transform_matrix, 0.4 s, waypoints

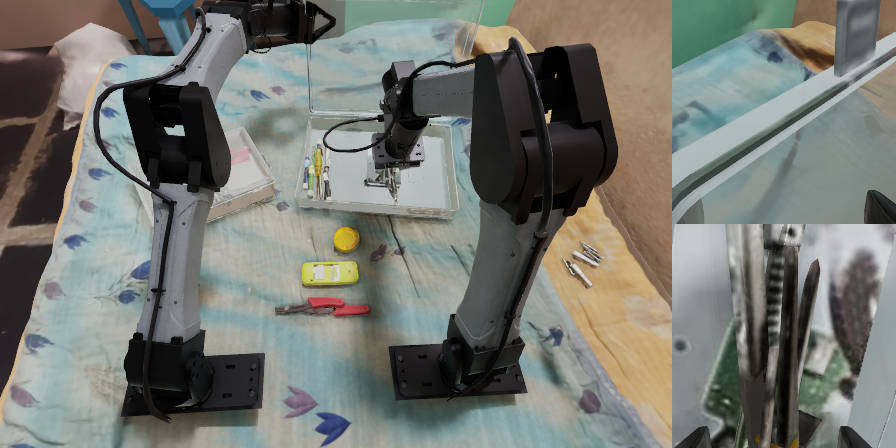R 424 -157 49, 24 1 -97, 4 -100 0, 47. L 653 -10 249, 53 -80 -27, -79 -59 18, 61. Camera -34 -3 603, 49 -4 -87, -5 -100 1
right matrix: 0.970 0.038 0.242 0.424 0.037 -0.999 0.011 -0.157 0.242 -0.002 -0.970 0.049; gripper: 0.047
left matrix: 0.302 -0.790 0.534 0.653 -0.121 -0.587 -0.801 -0.010 0.946 0.177 -0.273 0.249; gripper: 0.061

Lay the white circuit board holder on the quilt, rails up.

right matrix: 0.970 0.040 0.241 0.423 0.038 -0.999 0.012 -0.157 0.241 -0.002 -0.971 0.048; gripper: 0.000
left matrix: 0.301 -0.790 0.535 0.653 -0.121 -0.588 -0.800 -0.010 0.946 0.176 -0.273 0.249
